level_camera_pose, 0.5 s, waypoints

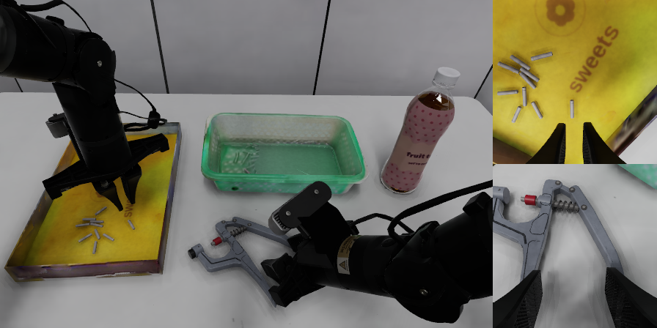R 56 413 253, -48 72 50, 73 1 68, 48. L -180 379 329, 0 100 0, 79 0 61, 12. Camera 445, 1 68 73, 100 -1 0
R514603313452572550573501568048 L455595332500600500579500561012

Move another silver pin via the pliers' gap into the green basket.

R514603314452572550573500569048 L454596332500600499579501561011
